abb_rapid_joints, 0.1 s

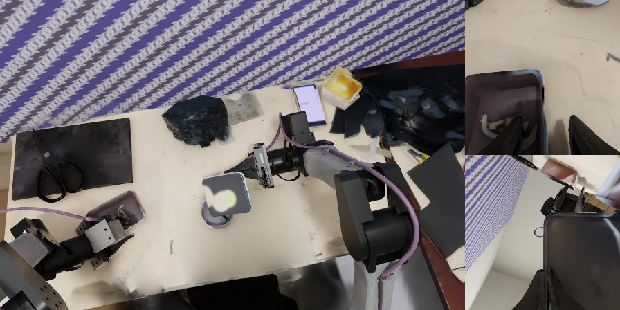R joints 13 125 72 -13 -86 89, 352 26 115, -20 98 -7, -88 -21 -42, 2. L joints 44 102 39 -38 53 115, 241 276 34, 48 -66 -58, -86 -49 -15, 35. Camera 62 27 875, 40 -1 -92, -1 -100 0
T_ROB_R: MoveAbsJ [13.3,124.8,72.0,-13.2,-85.7,88.8], vmax, fine, tool0;
T_ROB_R: g_MoveTo 1.8;
T_ROB_L: MoveAbsJ [44.3,101.8,38.8,-38.3,53.4,114.8], vmax, fine, tool0;
T_ROB_L: g_MoveTo 35.4;

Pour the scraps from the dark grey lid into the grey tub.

T_ROB_R: MoveAbsJ [12.7,122.5,70.8,-12.3,-84.8,87.5], vmax, fine, tool0;
T_ROB_R: g_MoveTo 0.0;
T_ROB_L: MoveAbsJ [44.2,101.8,38.7,-38.1,53.4,114.7], vmax, fine, tool0;
T_ROB_L: g_MoveTo 0.0;
